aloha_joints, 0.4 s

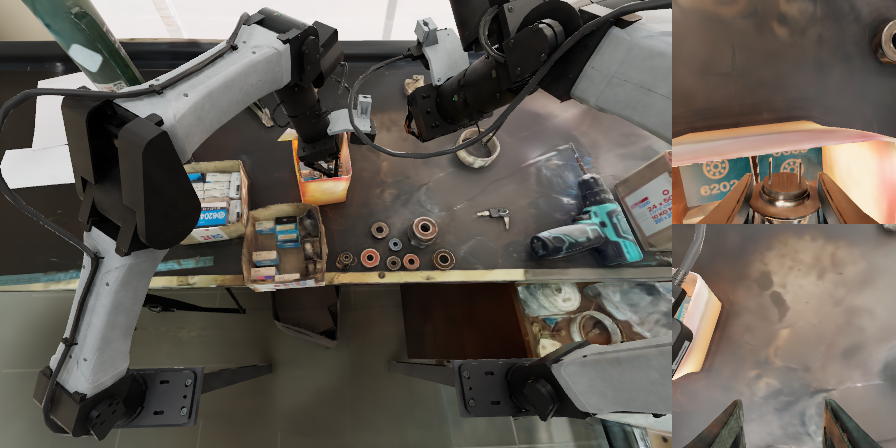R joints 23 95 83 -48 0 0, 386 -152 192, 46 19 -87, 38 -93 0, 41. L joints -32 145 135 -78 22 54, 385 -12 74, -17 -35 -92, -98 -1 18, 33. Camera 52 -2 548, 41 -3 -91, -2 -100 2
[-0.567, 2.524, 2.354, -1.353, 0.390, 0.951, 0.33, 0.393, 1.664, 1.453, -0.839, 0.004, 0.002, 0.42]

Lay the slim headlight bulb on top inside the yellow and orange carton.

[-0.570, 2.526, 2.319, -1.336, 0.389, 0.949, 0.29, 0.393, 1.664, 1.453, -0.839, 0.004, 0.002, 0.42]
